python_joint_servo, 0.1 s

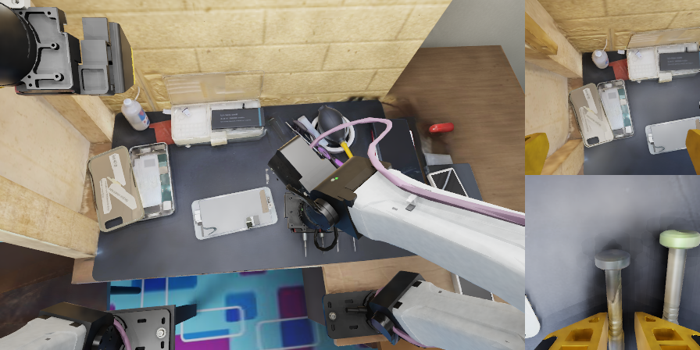R joints 35 79 33 -38 5 39, 176 -123 13, 14 -1 -99, -7 -100 0, 18. L joints -17 78 98 -82 -8 -13, 279 171 319, 49 0 -87, -2 -100 -1, 94. Camera 52 -4 570, 36 -7 -93, -8 -100 4
right.servo_j([0.617, 1.375, 0.576, -0.670, 0.090, 0.688])
right.gripper.move(0.018)
left.servo_j([-0.293, 1.357, 1.718, -1.434, -0.144, -0.231])
left.gripper.move(0.094)

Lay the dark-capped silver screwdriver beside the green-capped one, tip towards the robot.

right.servo_j([0.616, 1.363, 0.580, -0.688, 0.091, 0.691])
right.gripper.move(0.017)
